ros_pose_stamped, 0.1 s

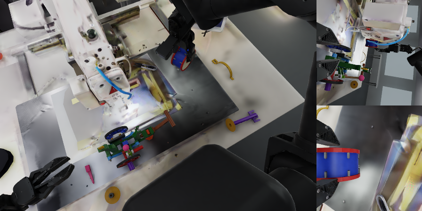R 536 -317 139, 7 -20 -98, 92 38 -1, 62. L 328 261 138, 21 -97 -8, -96 -22 14, 29. Camera 137 14 757, 35 -19 -92, -47 -88 0
right_pose: {position: {x: 0.5361, y: -0.3168, z: 0.1394}, orientation: {x: 0.551, y: 0.828, z: -0.063, w: 0.082}}
right_gripper: {position: 0.0620}
left_pose: {position: {x: 0.3277, y: 0.2606, z: 0.1381}, orientation: {x: 0.603, y: -0.419, z: 0.497, w: 0.462}}
left_gripper: {position: 0.0292}

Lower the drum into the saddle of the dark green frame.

right_pose: {position: {x: 0.5184, y: -0.2780, z: 0.1914}, orientation: {x: 0.555, y: 0.830, z: -0.020, w: 0.044}}
right_gripper: {position: 0.0206}
left_pose: {position: {x: 0.3275, y: 0.2609, z: 0.1380}, orientation: {x: 0.603, y: -0.419, z: 0.497, w: 0.462}}
left_gripper: {position: 0.0301}
